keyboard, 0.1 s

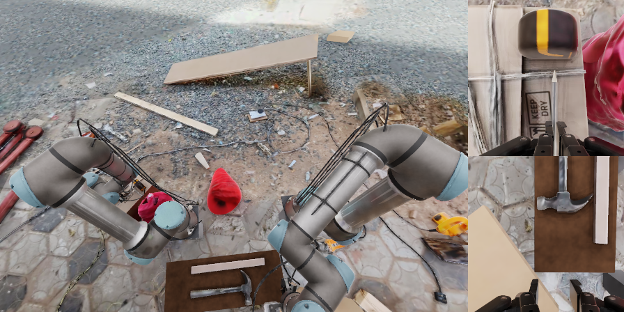R 163 863 -121, 3 100 0, -11 0 99, 40. L -700 1196 337, 5 100 -1, 76 -5 -65, 8. Camera 1471, -2 89 46, 100 2 0

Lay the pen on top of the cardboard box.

R> x1 L> f5 x8
